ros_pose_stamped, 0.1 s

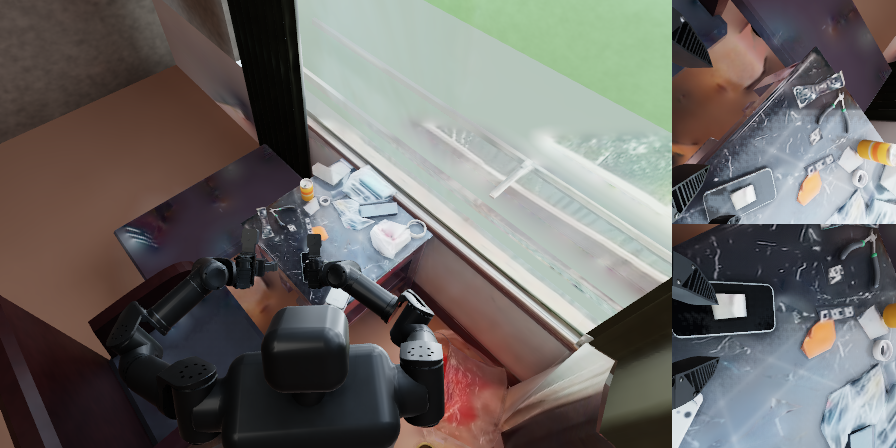R 543 -19 67, 54 -1 -84, 0 -100 1, 50. L 526 176 157, 56 -10 -82, -18 -98 0, 87. Camera -170 -42 1420, 55 -3 -83, -7 -100 0
right_pose: {position: {x: 0.5433, y: -0.0188, z: 0.0673}, orientation: {x: 0.960, y: 0.000, z: 0.281, w: 0.004}}
right_gripper: {position: 0.0497}
left_pose: {position: {x: 0.5256, y: 0.1765, z: 0.1573}, orientation: {x: 0.951, y: -0.086, z: 0.297, w: 0.027}}
left_gripper: {position: 0.0871}

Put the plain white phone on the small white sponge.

right_pose: {position: {x: 0.4964, y: -0.0492, z: 0.0686}, orientation: {x: 0.956, y: -0.114, z: 0.268, w: 0.029}}
right_gripper: {position: 0.0870}
left_pose: {position: {x: 0.5254, y: 0.1763, z: 0.1572}, orientation: {x: 0.951, y: -0.087, z: 0.297, w: 0.027}}
left_gripper: {position: 0.0876}
